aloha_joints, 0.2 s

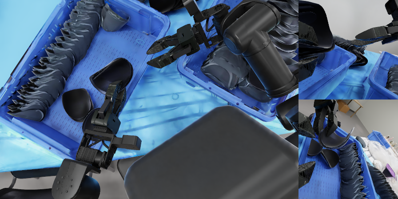R joints 1 -26 -3 -119 -21 63 65, 375 -106 285, 19 90 -40, 74 -40 -54, 51. L joints 6 52 -46 -126 -42 11 -1, 354 14 256, 65 -70 -29, -45 -5 -89, 24. Camera 156 21 996, 14 -8 -99, -51 -86 0
[0.108, 0.913, -0.805, -2.195, -0.741, 0.194, -0.014, 0.26, 0.014, -0.451, -0.047, -2.074, -0.366, 1.098, 1.126, 0.54]

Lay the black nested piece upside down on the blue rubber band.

[0.163, 0.930, -0.815, -2.249, -0.795, 0.220, 0.040, 0.00, -0.031, -0.410, -0.037, -2.085, -0.404, 1.152, 1.138, 0.53]
